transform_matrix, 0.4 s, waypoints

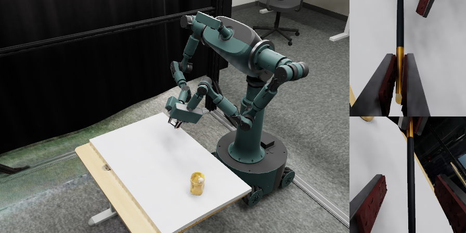R 383 -27 129, 74 63 -24, 57 -40 71, 41. L 399 38 157, 26 -38 -89, -85 34 -40, 5. Camera 1266 1301 1268, -46 -68 -56, -83 56 0
right matrix: -0.350 0.573 0.741 0.383 0.668 -0.402 0.626 -0.027 0.657 0.714 -0.241 0.129; gripper: 0.041
left matrix: -0.448 -0.855 0.262 0.399 -0.863 0.337 -0.377 0.038 0.233 -0.395 -0.888 0.157; gripper: 0.005

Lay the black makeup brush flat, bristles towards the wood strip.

right matrix: -0.353 0.572 0.741 0.383 0.667 -0.401 0.627 -0.027 0.656 0.716 -0.240 0.129; gripper: 0.000
left matrix: -0.448 -0.855 0.262 0.399 -0.863 0.337 -0.376 0.038 0.233 -0.395 -0.889 0.157; gripper: 0.000
